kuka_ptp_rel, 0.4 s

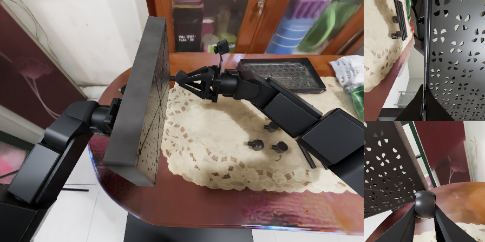R joints -34 25 48 -81 -73 44 23, 532 23 161, 8 100 0, 92 -8 -38, 25. L joints 4 -30 -15 110 120 13 -74, 400 92 156, -11 -99 -1, -1 -1 100, 2. Torso joints 120. Base. Camera 220 25 487, 50 1 -87, 1 -100 -1

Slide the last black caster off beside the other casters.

R: PTP_REL {A1 0.01, A2 0.45, A3 -0.85, A4 0.00, A5 -0.01, A6 -0.27, A7 -0.31}
R: GRIP(0.0)
L: PTP_REL {A1 -0.21, A2 -0.02, A3 0.03, A4 0.12, A5 -0.06, A6 0.11, A7 -0.19}
L: GRIP(0.0)
